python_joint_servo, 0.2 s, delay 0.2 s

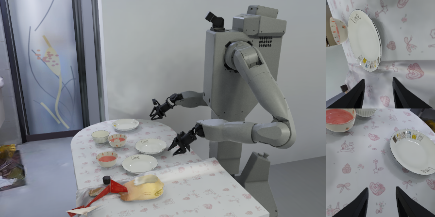R joints 28 -12 -3 121 2 -40 3, 440 -294 129, 80 -5 -60, 9 -97 21, 39. L joints -17 53 -36 -125 -52 39 26, 377 189 110, 73 -13 -67, -66 12 -74, 39. Torso joints -257. Base. Head -14 57. Camera 626 1649 906, -13 -93 -34, -99 14 0
right.servo_j([0.494, -0.215, -0.059, 2.116, 0.037, -0.705, 0.060])
right.gripper.move(0.039)
left.servo_j([-0.290, 0.931, -0.623, -2.190, -0.909, 0.686, 0.447])
left.gripper.move(0.039)
torso.move(-0.257)
base.move(0.000, 0.000, 0.000)
head.move(-0.244, 0.995)

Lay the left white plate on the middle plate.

right.servo_j([0.505, -0.427, -0.053, 2.066, 0.121, -0.597, 0.150])
right.gripper.move(0.031)
left.servo_j([-0.214, 0.795, -0.631, -2.028, -0.959, 0.600, 0.467])
left.gripper.move(0.031)
